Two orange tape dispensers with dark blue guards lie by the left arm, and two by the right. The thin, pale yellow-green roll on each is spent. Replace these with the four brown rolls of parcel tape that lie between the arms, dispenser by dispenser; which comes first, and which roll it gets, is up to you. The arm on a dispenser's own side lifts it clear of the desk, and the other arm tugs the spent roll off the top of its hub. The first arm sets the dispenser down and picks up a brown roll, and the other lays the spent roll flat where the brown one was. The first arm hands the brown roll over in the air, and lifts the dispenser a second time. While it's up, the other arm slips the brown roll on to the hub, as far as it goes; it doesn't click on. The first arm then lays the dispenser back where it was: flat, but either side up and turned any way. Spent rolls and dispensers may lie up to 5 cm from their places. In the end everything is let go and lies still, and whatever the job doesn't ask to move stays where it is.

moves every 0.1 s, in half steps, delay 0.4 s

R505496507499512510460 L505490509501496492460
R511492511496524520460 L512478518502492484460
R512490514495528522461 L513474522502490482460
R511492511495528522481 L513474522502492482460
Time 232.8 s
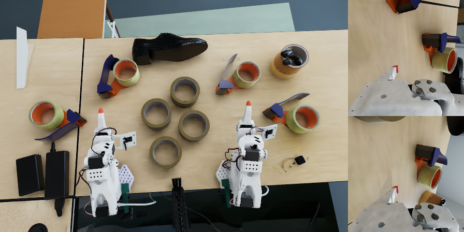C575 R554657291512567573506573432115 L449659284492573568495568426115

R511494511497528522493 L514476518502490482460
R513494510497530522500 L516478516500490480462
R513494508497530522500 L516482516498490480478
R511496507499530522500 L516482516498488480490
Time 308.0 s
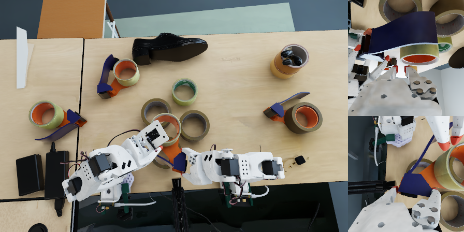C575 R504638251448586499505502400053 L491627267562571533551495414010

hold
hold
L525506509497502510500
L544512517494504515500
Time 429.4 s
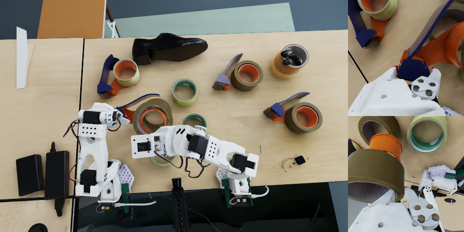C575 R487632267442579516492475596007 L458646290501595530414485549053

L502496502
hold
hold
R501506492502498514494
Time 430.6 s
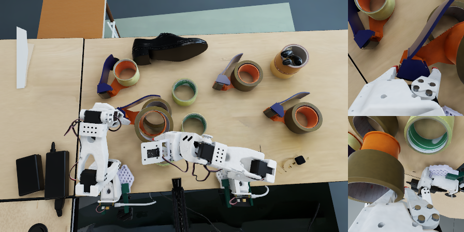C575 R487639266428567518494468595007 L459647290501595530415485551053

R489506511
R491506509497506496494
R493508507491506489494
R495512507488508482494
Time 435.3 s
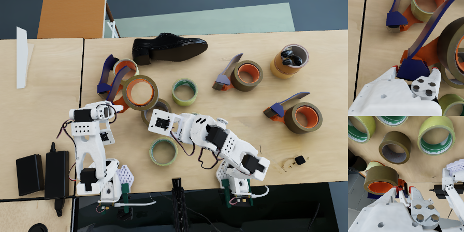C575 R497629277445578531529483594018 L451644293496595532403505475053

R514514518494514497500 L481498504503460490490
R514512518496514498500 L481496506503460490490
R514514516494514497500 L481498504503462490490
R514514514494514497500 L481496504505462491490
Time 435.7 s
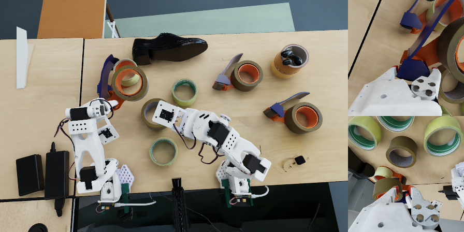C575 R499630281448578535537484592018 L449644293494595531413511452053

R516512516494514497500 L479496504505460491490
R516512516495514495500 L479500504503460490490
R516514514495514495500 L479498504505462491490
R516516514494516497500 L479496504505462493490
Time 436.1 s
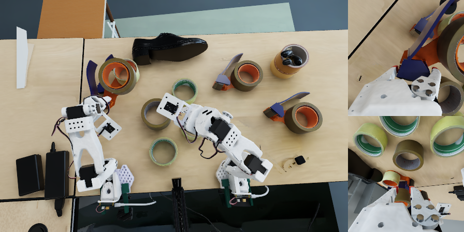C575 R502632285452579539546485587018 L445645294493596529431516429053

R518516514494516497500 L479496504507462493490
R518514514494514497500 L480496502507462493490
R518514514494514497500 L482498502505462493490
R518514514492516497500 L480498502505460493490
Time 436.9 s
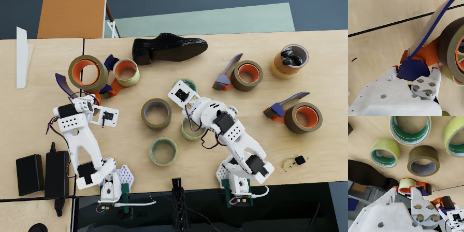C575 R508634291461580545564488576018 L438647293491597523482522404053

R521516511492516497500 L478496499507460495490
R521514511494516497500 L480496500507462495490
R521514509494516497500 L478498499507462495490
R523514509494516497500 L478496499507462495490
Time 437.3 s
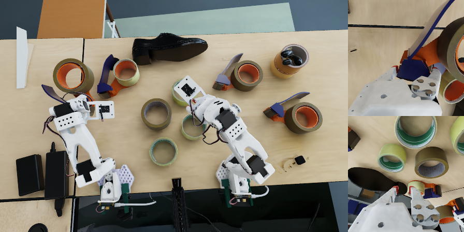C575 R513636295466581548573490568018 L434647293489597521516523404053

R523514509494516499500 L478498499507460495490
R523514509494516499500 L478496499507462495490
R523516509494516499500 L478496501507462495490
R525516507492516499500 L477496503506462497490
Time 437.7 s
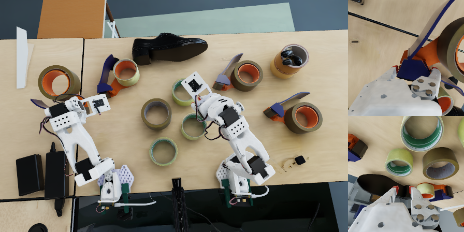C575 R516638297471582549579492561018 L431648292489598519540522411053

R526516505492516499500 L480500502505464495490
R526514505492518499500 L480502502505466495490
R524516505492516499500 L480508502501470494490
R526516505494516499500 L480512502499472494490
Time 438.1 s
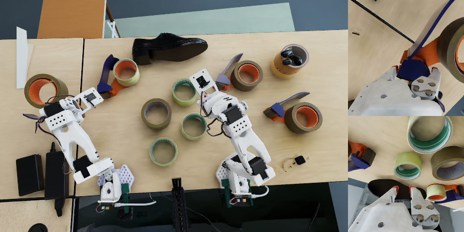C575 R521640300477583551587493550018 L426649291488598517567521428053

R526516503492518499500 L484522502493476491490
R526514501492518499500 L486530502487480488490
R522514501494514499500 L494536503483492488490
R516512500494510499500 L500534504485498490490
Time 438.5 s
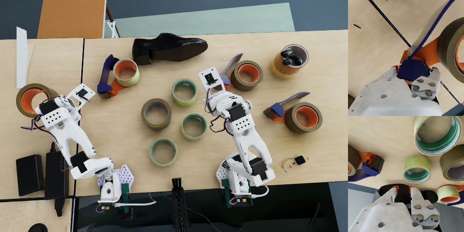C575 R526641301482584551591495540018 L423651291489599513581516443053

R512510499494508499500 L502528504489502493490
R510510497494506499500 L503522504491502495490
R506510497496504500500 L501514506
R508508497496506500500 L499510506500500500490
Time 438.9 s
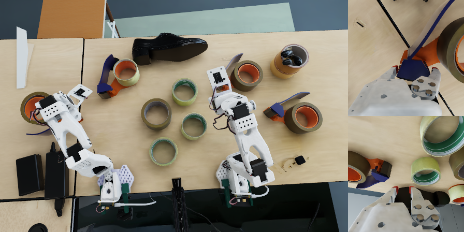C575 R530643302487585552595496530018 L422658291497600501587503451053

R510510497494508499500 L498512504
R510510497494508499500 L500514502498500500490
R510510497494506499500 L500514500
R510510497494506499500 L500516500
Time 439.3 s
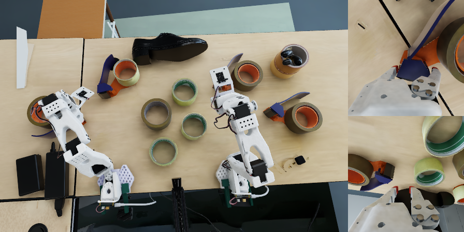C575 R532644302489585552596496527018 L422662291501600495588497452053

R508508499496504500500 L500512500498500500490
R504506498 L500508498
R502506496 L500506498
R500508496 L500506498
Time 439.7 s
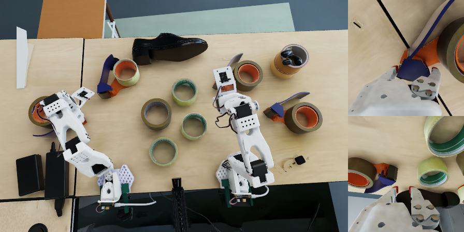C575 R534644303491586551598497522018 L421665291501600495588497452053

R500506496 L502504498
R502506496 L502506498
R502506496 L502506498
R500504498 L502504498
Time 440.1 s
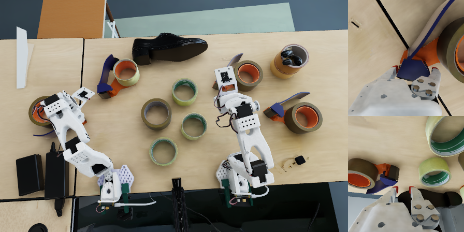C575 R534644303492585551598497521018 L421665291500600495588497452053

hold
L500504498
hold
L507502491494500497515
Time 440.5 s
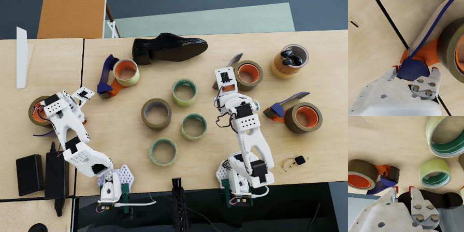C575 R535645303492586551598497521018 L421665291500600496588498452053

L514500486493500495515
L511490491496500498513
L504480498
L502456500511500507500
L501434506526502515500
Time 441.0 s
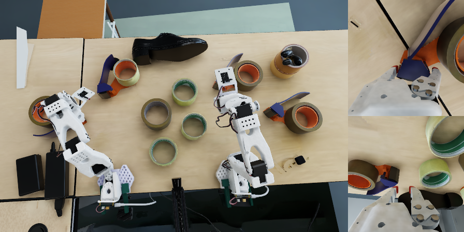C575 R535645303492586551598497521018 L421665291500600495588497452059

L503436504526510517500
L505450507522516515500
L505464507516522514500
L507472505512526514500
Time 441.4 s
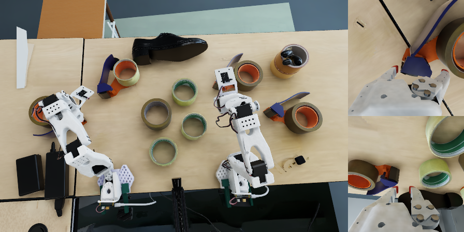C575 R535645303492586551598497521018 L422657292494600505588507452067

L509480505509530511500
L509484507506532513500
L511490509503534510500
L511494509501536510500
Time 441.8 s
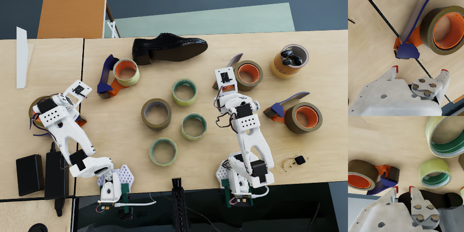C575 R535645303492586551598497521018 L422649293486597519581522445067

L511496509501538512500
L511498509499538512500
L513502510497538512500
L513504512497540512500
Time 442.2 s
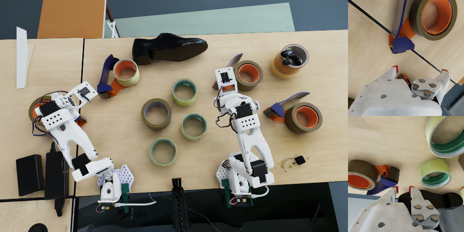C575 R535645303492586551598497521018 L424645295483595527564531429067

L513506512495540511500
L513510510493538509500
L513510510493538511500
L513508510493540511500
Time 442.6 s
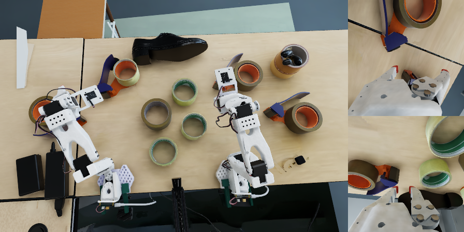C575 R535645303492586551598497521018 L426645297482593532539536415067

L513510510493540511500
L511510509493538511500
L513512508493538511500
L515512510493538511500
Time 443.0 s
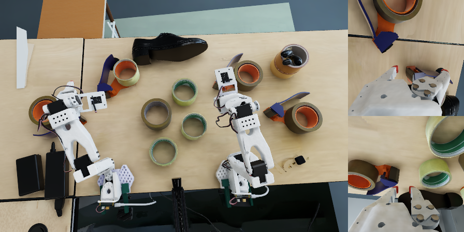C575 R535645303492586551598497521018 L429645300482592535507537407067

L513512508493538511500
L513510508495538511500
L515510508495538511500
L515512508492540513500
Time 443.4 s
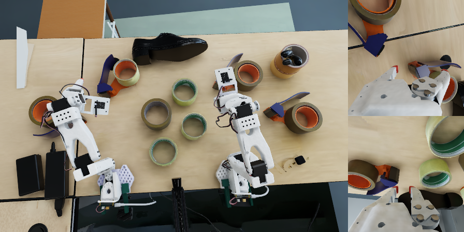C575 R535645303492586551598497521018 L431646302483591537481534408067

L513512508492540513500
L513514508492538513500
L515512506495536511500
L515514506492538513500
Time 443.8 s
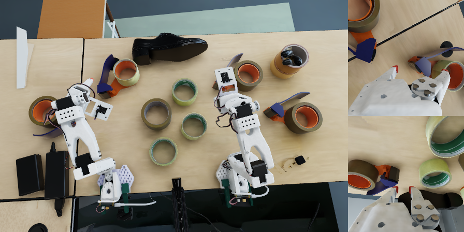C575 R535645303492586551598497521018 L433647305484591539454528416067

L510510503495524507500
L508510501495520507500
L512508503495530509500
L510508503495524507500
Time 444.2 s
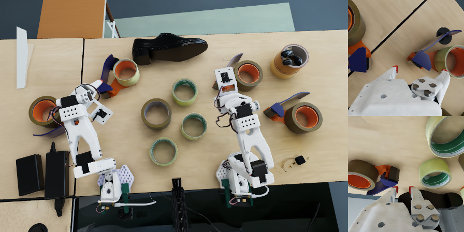C575 R535645303492586551598497521018 L436648307486590541428519434067

L510508503497522508500
L511508505497530512500
L510510503495524509500
L506508499496510503500
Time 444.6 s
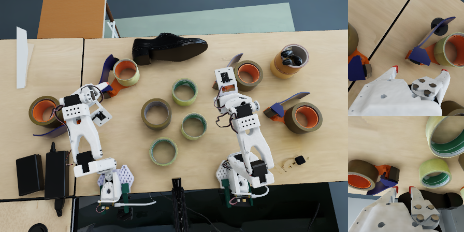C575 R535645303492586551598497521018 L438649307487590541418514444067

L504506497
L502506496
L502504498
L502504498
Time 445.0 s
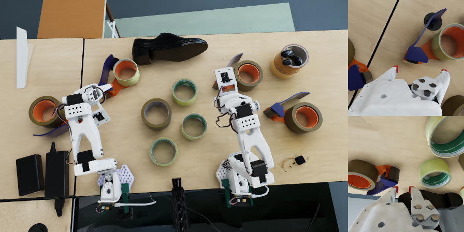C575 R535645303492586551598497521018 L439650309488589543410508457067

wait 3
L501516506
L502530514498502500500
L500540516
L496538516
L497532512
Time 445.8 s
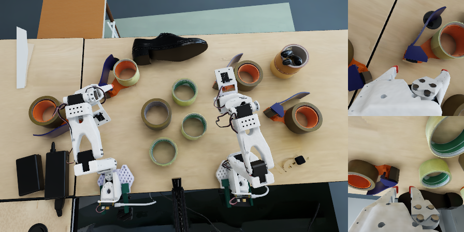C575 R535645303492586551598497521018 L440651309488589543409508458067

L497526510
L497516506
L499514506
L497514508
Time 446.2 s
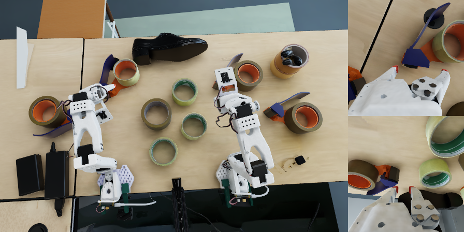C575 R535645303492586551598497521018 L439659312489590542409508459067

L497514508502500500500
L497510510
L497512508
L497512508
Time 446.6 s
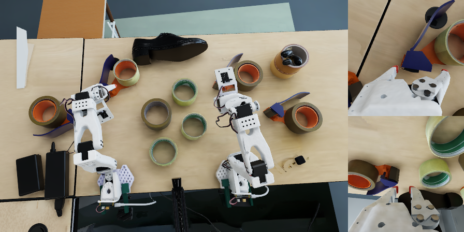C575 R535645303492586551598497521018 L439661313489590541409508459067

L499506506
hold
hold
hold
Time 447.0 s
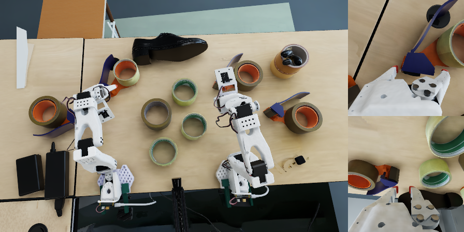C575 R535645303492586551598497521018 L439664314489591541409507459067

hold
hold
hold
hold
R491496493502490498492 L506498503502500500460
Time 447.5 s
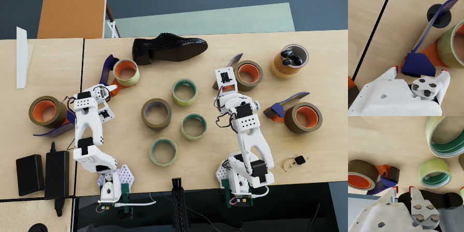C575 R535645303492586551598497521018 L438665315489591541409507459067

R480492483502478496492 L512498503500500498460
R474490481504474497495 L508498503500500498460
R476490481506476497500 L502500500500498498460
R478490479506476497500 L504500500500500500460
R480492479506476497500 L504500500500500500460
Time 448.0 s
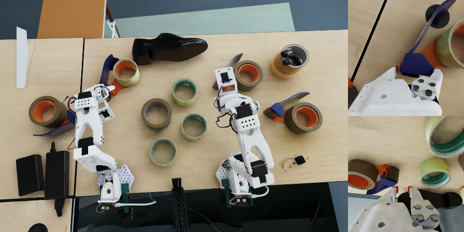C575 R533644302490585551597496525012 L439665315489590542409508460053

R480492479506476497500 L502482502502500500490
R480490479506476497500 L501464506506500501490
R483490478506476497500 L495442505506496501490
R485492478506476497500 L487420505508494501490
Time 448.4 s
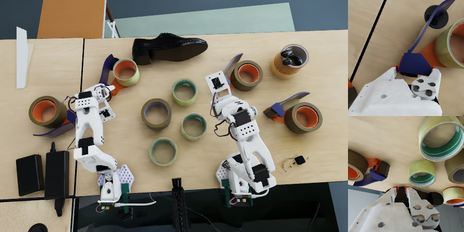C575 R529642298484583553592493539011 L439665315489590542409508460053

R492496487504486498500 L487436510514496504490
R490496485504486498500 L504448502510504503490
R486494480504480497500 L521450491500512502490
R485492476506476497500 L525444493503516504490
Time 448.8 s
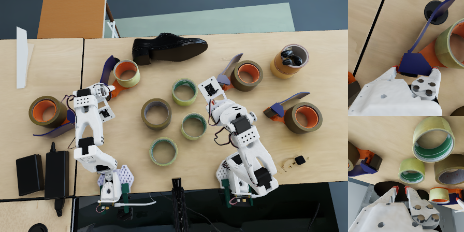C575 R525640295477581554585490552011 L440661314491593536409507459053

R487492476508476497500 L529446495507520505490
R487492476508476497500 L531454494507522505490
R487494476506478499500 L537458496509524505490
R489494476506478499500 L540460499511526505490
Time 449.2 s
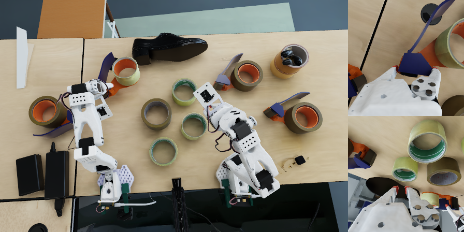C575 R523639291471579554578487561011 L442654312492594534408506462053

R491494477508476497500 L540464499511528505490
R491494477508476497500 L545466497514530504490
R491494475508478499500 L545466495514530504490
R493494475508478499500 L545470493512532503490
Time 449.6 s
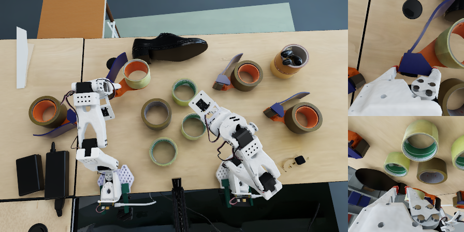C575 R520637287463576553566482573011 L450648310496594533402503481053

R495494475508478499500 L545474491512532503490
R495496477508478499500 L548474490514534504490
R495496477508478499500 L550474488514534504490
R495496475508478499500 L548478486510534503490
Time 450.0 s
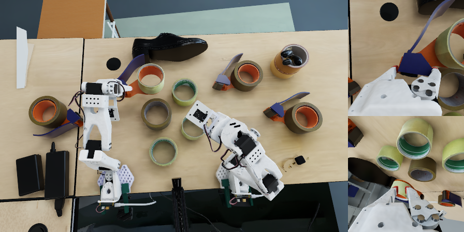C575 R518635283456573552556477580011 L459645309500593536400500500053

R495496475508476499500 L546478485512534503490
R497496475508478499500 L546474483516536502490
R499496476508478499500 L549470482518538500490
R499496478508478499500 L547472481516536500490
